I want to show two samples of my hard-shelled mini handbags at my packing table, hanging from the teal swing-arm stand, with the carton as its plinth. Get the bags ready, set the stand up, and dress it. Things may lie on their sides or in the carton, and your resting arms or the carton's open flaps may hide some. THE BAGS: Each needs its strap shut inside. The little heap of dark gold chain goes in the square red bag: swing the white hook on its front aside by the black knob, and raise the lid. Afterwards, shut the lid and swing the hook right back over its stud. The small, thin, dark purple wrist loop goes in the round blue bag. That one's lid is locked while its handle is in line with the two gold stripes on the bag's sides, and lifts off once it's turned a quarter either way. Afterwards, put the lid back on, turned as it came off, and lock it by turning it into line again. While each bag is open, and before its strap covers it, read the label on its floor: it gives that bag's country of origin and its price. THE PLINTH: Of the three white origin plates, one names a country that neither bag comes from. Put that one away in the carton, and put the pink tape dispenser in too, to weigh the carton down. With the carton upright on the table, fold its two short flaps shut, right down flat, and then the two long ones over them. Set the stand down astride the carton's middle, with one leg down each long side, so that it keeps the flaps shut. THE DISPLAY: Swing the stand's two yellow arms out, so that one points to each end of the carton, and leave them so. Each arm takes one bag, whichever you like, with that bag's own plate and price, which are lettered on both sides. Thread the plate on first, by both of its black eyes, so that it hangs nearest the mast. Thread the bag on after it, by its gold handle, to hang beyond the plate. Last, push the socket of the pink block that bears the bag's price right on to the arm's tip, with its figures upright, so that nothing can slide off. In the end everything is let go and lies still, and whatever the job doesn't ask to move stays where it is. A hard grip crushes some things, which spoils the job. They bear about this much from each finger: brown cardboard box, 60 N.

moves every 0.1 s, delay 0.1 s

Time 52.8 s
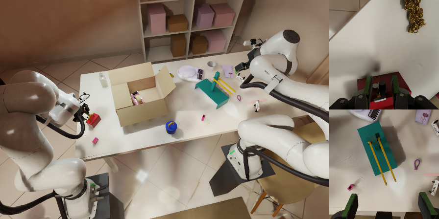C554 R613677446488589543597500526085e636630299 L369762420520596518542475587027e382613339

L501499499500501500472
L500499499500501500475
L500499499500500500485
L500499499500500500489
L500499499500500500489
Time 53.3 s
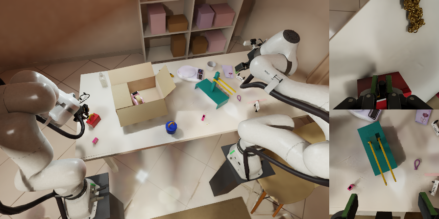C554 R613677446488589543597500526085e636630299 L369762420520596518542475587011e382613339

L500499499500500500489
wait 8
L501500500493500503490
L501500500486500506490
L502500501480499509490
L502501503477498510490
L500503504476498512490
L497507505476498513490
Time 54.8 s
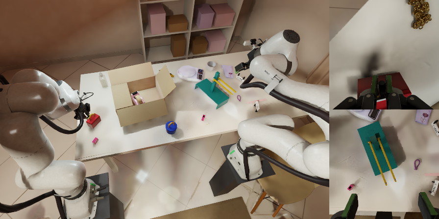C554 R613677446488589543597500526085e636630299 L370761419513599501546493589011e385614341

L494510506475498514490
L493511506475497514490
L492512507475498515490
L491512507475498516490
L490512507475499517490
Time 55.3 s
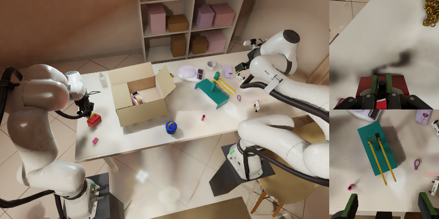C554 R613677446488589543597500526085e636630299 L372761419502596473545524586011e389619349

L490512507475499517490
L489512508475499517490
L489512508475499518490
L488511508481499515490
L488510508488500512490
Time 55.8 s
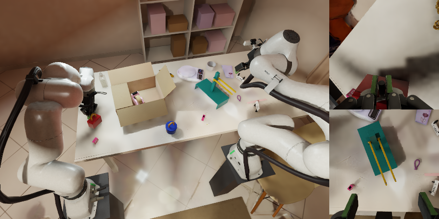C554 R613677446488589543597500526085e636630299 L372763419490584447540553575011e394630361

L488507507494500509490
L488503504496500507490
L489500502497499507490
L490500501497499506490
L493501501498500505490
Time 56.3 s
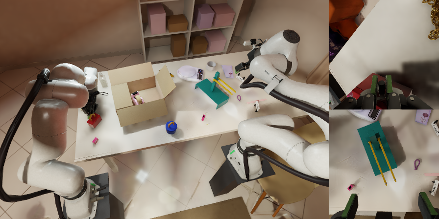C554 R613677446488589543597500526085e636630299 L371764420486580441537559572011e396636366

L496503501499500504490
L499503500
hold
hold
hold
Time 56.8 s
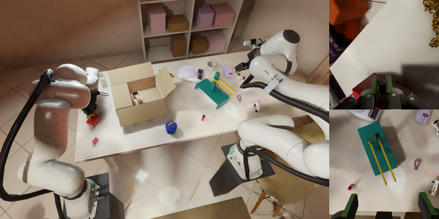C554 R613677446488589543597500526085e636630299 L369765421482578440534562571011e397638368

hold
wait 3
L500499500500500499517
L500499500500500499517
L500499500500500499517
L500499500500500499515
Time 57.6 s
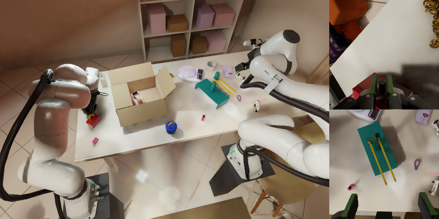C554 R613677446488589543597500526085e636630299 L369765421482578440534562571017e397638368

L500499500500500499506
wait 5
L502499499
L502500499
L502500499
L502500499
L504481505
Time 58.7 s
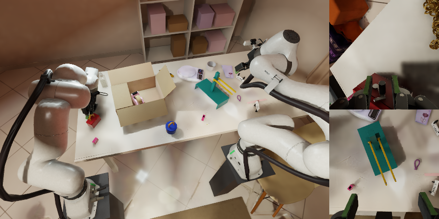C554 R613677446488589543597500526085e636630299 L369765421482578440534562571028e396638367

L505463511500500498500
L506458510503498490506
L506461507506496483506
L505473500508493477509
L504482493508492474505
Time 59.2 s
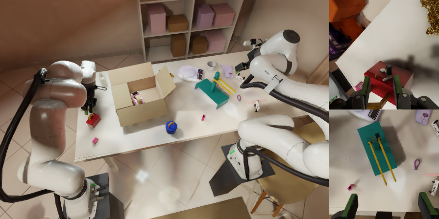C554 R613677446488589543597500526085e636630299 L371754424490581442539557573034e394634364

L505488489508491473510
L507491488508492473506
L509492490509492473509
L510492491509492474505
L509491492509492474509
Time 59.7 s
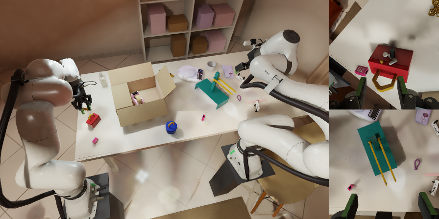C554 R613677446488589543597500526085e636630299 L371747422524583450547536581048e384627358

L509490492509492474505
L509489491508492473512
L509489491508492473509
L509497492506494479507
L509504494505495486500
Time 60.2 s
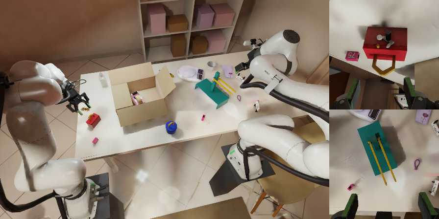C554 R613677446488589543597500526085e636630299 L373743419554574461547511587064e376625355

L510509496503497491500
L511511497502497493500
L510512498502497494500
L508513498502497494500
L505513499502497496500
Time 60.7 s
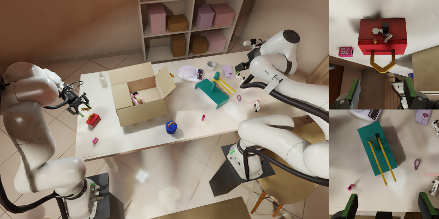C554 R613677446488589543597500526085e636630299 L376743417564568465546503589064e373625354

L502513500501497497500
L501511502
L500511503
L500510503
L500510503
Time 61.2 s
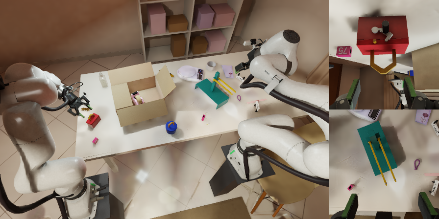C554 R613677446488589543597500526085e636630299 L377744416566566466545501589064e372625354

L499510503
L498508503
L498505502
L499502502
hold
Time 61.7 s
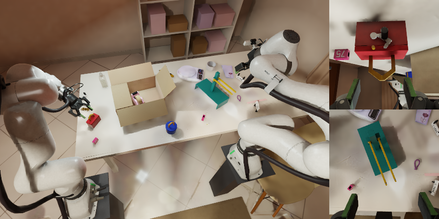C554 R613677446488589543597500526085e636630299 L377747417567566467543500590064e372626355

hold
hold
hold
L500498500
L500498500
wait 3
L503505498
L505511496
L507515495
L507516495
L507516495
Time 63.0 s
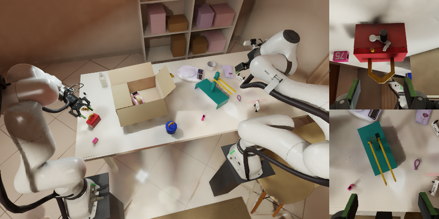C554 R613677446488589543597500526085e636630299 L377748417567567468543500590064e372626356

L506516496
L506516496
L506516496
L507515496
L507515497
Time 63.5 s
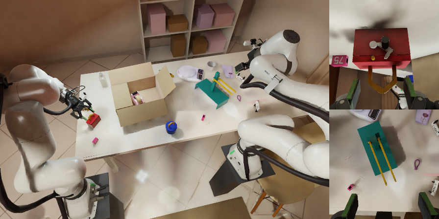C554 R613677446488589543597500526085e636630299 L379752416567567468543500590064e373627357

L506512497
L505510498
L504507498
L503506499
L503506499
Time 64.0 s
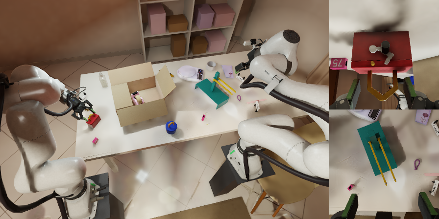C554 R613677446488589543597500526085e636630299 L379754415567567468543500590064e373628357

L503506499
L503505499
L502504499
L501502499
hold
hold
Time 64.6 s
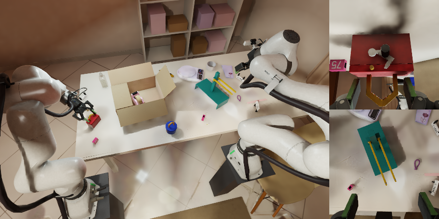C554 R613677446488589543597500526085e636630299 L380755415567567467544500590064e373628358

hold
hold
L499499500500499500460
L499499500500499500460
L499499500500499500460
L499499500500499500460
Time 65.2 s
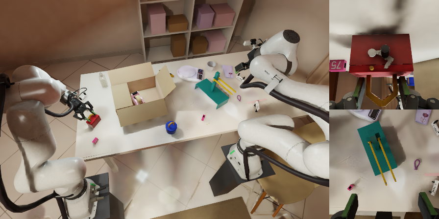C554 R613677446488589543597500526085e636630299 L380755415567567468543500590048e373628358

L500499499500500500460
L500499499500500500460
L500499499500500501460
hold
hold
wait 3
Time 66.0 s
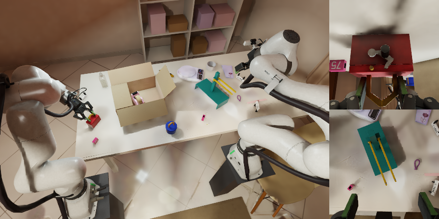C554 R613677446488589543597500526085e636630299 L380755415567567468543500590045e373628358

hold
hold
hold
L501498499503500507490
L502497499506500513490
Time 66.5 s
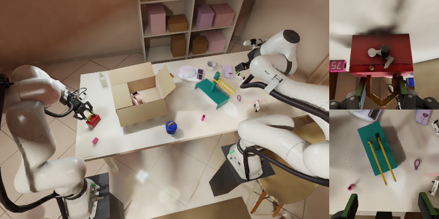C554 R613677446488589543597500526085e636630299 L380755415567567469543500590045e373627357

L503496498509500520490
L504495496510501523490
L504495494510501524490
L503495492510500524490
L502496491509500524490
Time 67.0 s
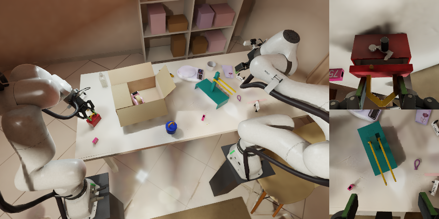C554 R613677446488589543597500526085e636630299 L382755416550584477543499590045e380619348

L501496490509499524490
L502496491510499524490
L502497491510499524490
L502497491510499523490
L501497492510499523490
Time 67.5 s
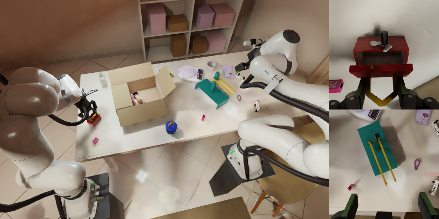C554 R613677446488589543597500526085e636630299 L383755415522597490544499590045e386611336

L501498493510499522490
L501498494510498522490
L501498495510498521490
L501498496509498520490
L501499498509497518490
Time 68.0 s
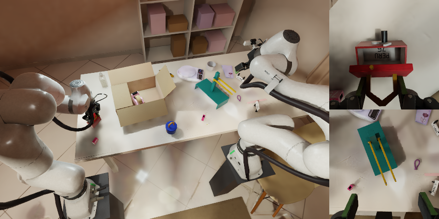C554 R613677446488589543597500526085e636630299 L385755413493600503545500589045e389608329

L500499499509497518490
L497499501507497512490
L495498503504497507490
L492498504502497503490
L490497504501497502490
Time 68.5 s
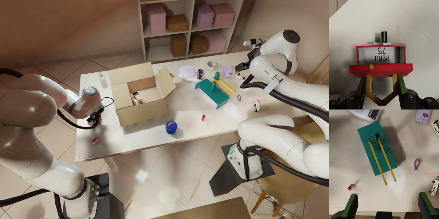C554 R613677446488589543597500526085e636630299 L388755411477597511545500589045e391608327

L490498504501498502490
L491498504501498503490
L493498504
L496498504
L498498503
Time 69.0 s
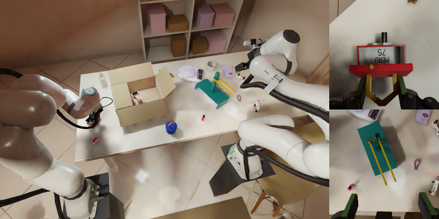C554 R613677446488589543597500526085e636630299 L386755412476596512543499590045e390608327

L498498503
L498499503
L498499502
hold
hold
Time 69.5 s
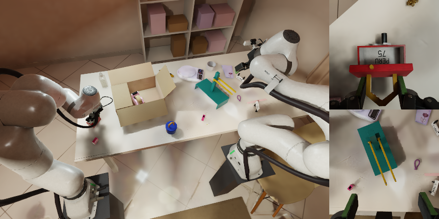C554 R613677446488589543597500526085e636630299 L385755413475596513543499590045e390608327

hold
hold
hold
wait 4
L502502499502500506490
L503503498506500512490
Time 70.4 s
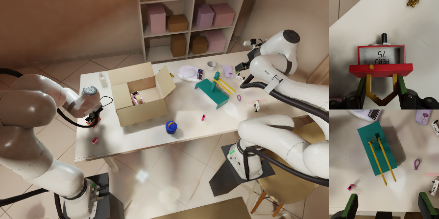C554 R613677446488589543597500526085e636630299 L385754413474596512543500590045e391608327

L505504498509500518490
L507505499510500520490
L507505500511499522490
L507505502511499522490
L508507502512500522490
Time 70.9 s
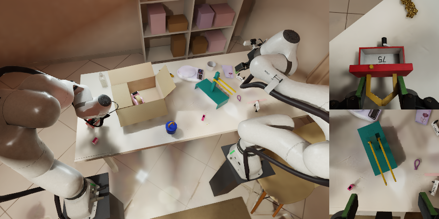C554 R613677446488589543597500526085e636630299 L385755411452585522543501590045e395609329

L508509502511500522490
L507510501511500522490
L507512500511500522490
L506511500507500516490
L504511500504500509490
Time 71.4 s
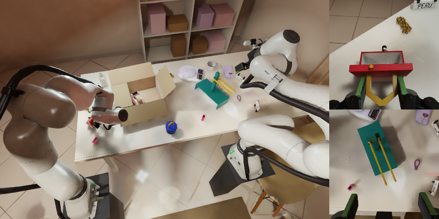C554 R613677446488589543597500526085e636630299 L387756411430563533543500590045e404612334

L501508500501500504490
L498505500
L497503499
L498503498
L498503497
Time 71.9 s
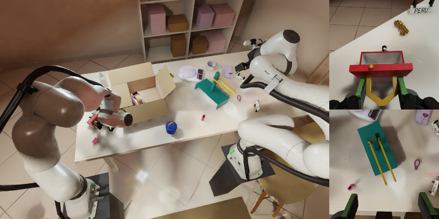C554 R613677446488589543597500526085e636630299 L388757412427558536543500590045e409615338

L498503497
L499503497
L500502497
L501502498
L501501498
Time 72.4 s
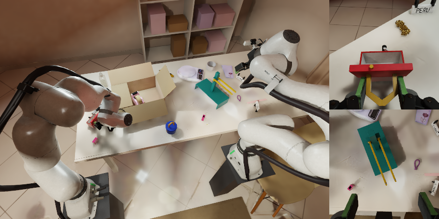C554 R613677446488589543597500526085e636630299 L388758412426558535543500590045e409615338

L501501498
hold
hold
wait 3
L500500500500500499519
L500500500500500499519
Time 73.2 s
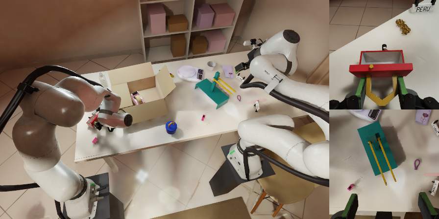C554 R613677446488589543597500526085e636630299 L388758411426558535543500590045e409615338

L500500500500500499519
L501500500500500499512
hold
hold
hold
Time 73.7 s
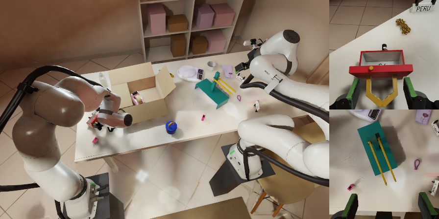C554 R613677446488589543597500526085e636630299 L388758411427558535543500590064e409615338

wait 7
L508484496
L516470491
L511458498499498496500
L502449505498495493500
L485454515496493491488
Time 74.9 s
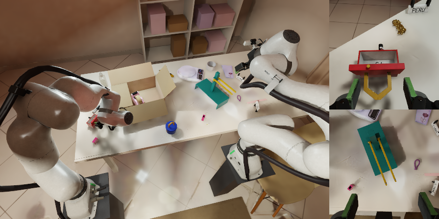C554 R613677446488589543597500526085e636630299 L392752412429561536543498590064e406612334

L472464521495491489488
L467476524495491487492
L467489529494491486500
L469498532494490485500
L473503533494491486500
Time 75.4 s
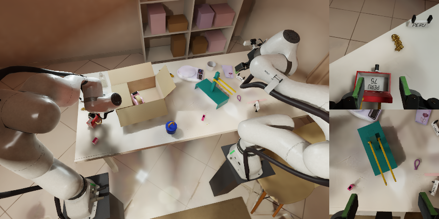C554 R613677446488589543597500526085e636630299 L381740420436572527534495594052e396608326

L475513535494491487500
L475522536494491488500
L477529536493491489500
L477537537493490489500
L478540537493491490500
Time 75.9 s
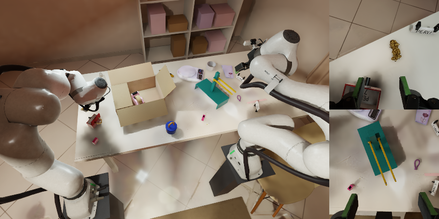C554 R613677446488589543597500526085e636630299 L371741430447583517521494598052e393610331

L480540535493492491500
L485535530494494493500
L491534524495496495500
L496532518496497496500
L499530514497498497500
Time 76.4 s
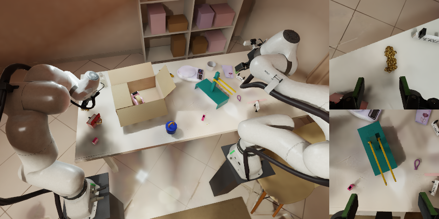C554 R613677446488589543597500526085e636630299 L363750438455589508512497599052e393616344

L501528511497498498500
L501525510497499498500
L501523509497499498500
L501522508497499498500
L501522508497499498500
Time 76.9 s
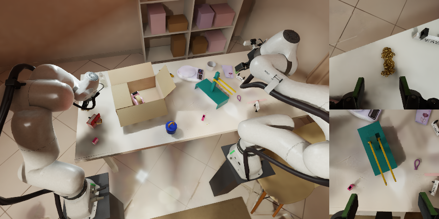C554 R613677446488589543597500526085e636630299 L361755441456590507510498599052e393619349

L501523507497499498500
L502520507497499498500
L503518506497500498500
L504515505497500498500
L505514504
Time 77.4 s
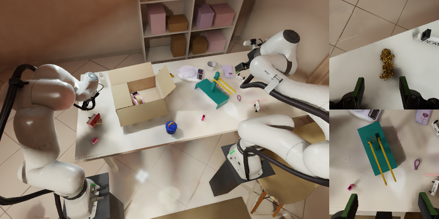C554 R613677446488589543597500526085e636630299 L360758441457590506510498600052e393621351

L505513504
L505513504
L504512503
L502509502
L500505501
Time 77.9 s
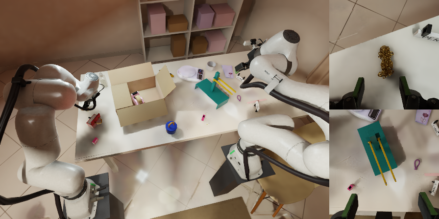C554 R613677446488589543597500526085e636630299 L361760442458591504510500600052e393622353

hold
L499498500
L499497499
L500497498
L500498497
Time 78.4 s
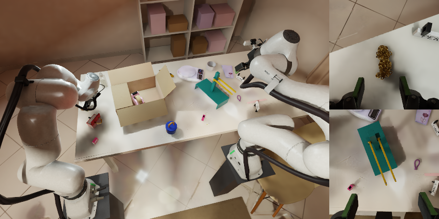C554 R613677446488589543597500526085e636630299 L361762443458591504510500600052e393623354

L501498497
L501498497
L501498497
L500498497
L500498497
L500497498
L500498498
L501498498
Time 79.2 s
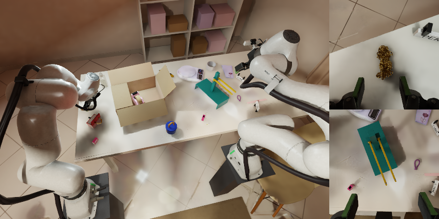C554 R613677446488589543597500526085e636630299 L361762443458591503510501600052e393623354

L501499498
L501500498
hold
hold
hold
